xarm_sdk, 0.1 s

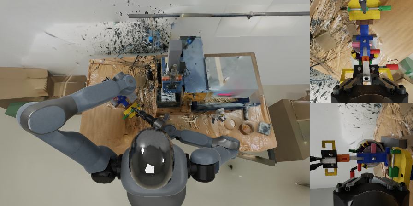R 368 141 200, 59 80 -13, -7 -10 -99, 0. L 452 223 330, 38 35 -86, -68 73 -1, 16. Camera -16 -15 1283, 36 1 -93, -1 -100 -1
right.set_servo_cartesian([368.0, 141.4, 200.2, -97.3, 0.0, -36.3])
right.set_gripper_position(0)
left.set_servo_cartesian([451.7, 222.8, 329.8, -179.5, 30.9, -136.7])
left.set_gripper_position(129)

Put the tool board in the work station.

right.set_servo_cartesian([368.0, 141.4, 200.4, -97.2, 0.1, -36.2])
left.set_servo_cartesian([451.7, 221.9, 326.0, -179.4, 30.7, -136.7])
left.set_gripper_position(0)
